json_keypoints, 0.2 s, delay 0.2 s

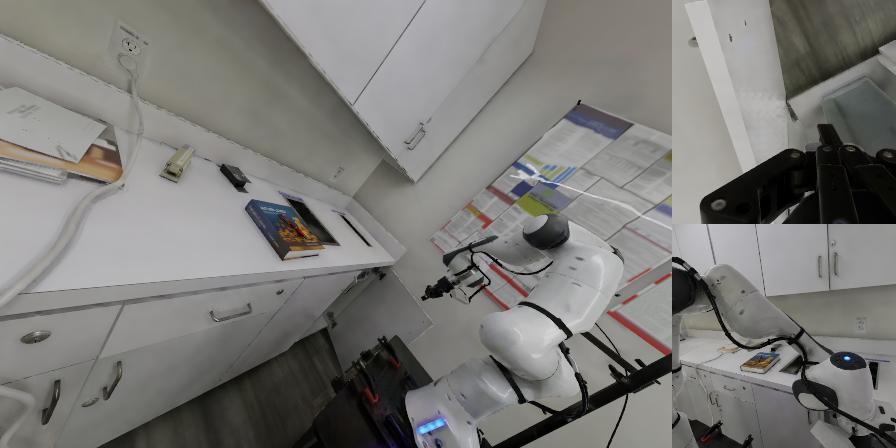R 221 -546 19, 14 -9 -99, 51 86 -1, 0. Camera 241 692 356, 46 -84 -29, -59 -53 60
{"arm": {"points": [204.4, -535.0, 136.9, 216.1, -554.6, 18.7, 226.4, -537.2, 18.6]}}

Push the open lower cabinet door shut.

{"arm": {"points": [155.2, -631.0, 128.7, 172.6, -647.7, 10.8, 182.6, -630.3, 11.5]}}
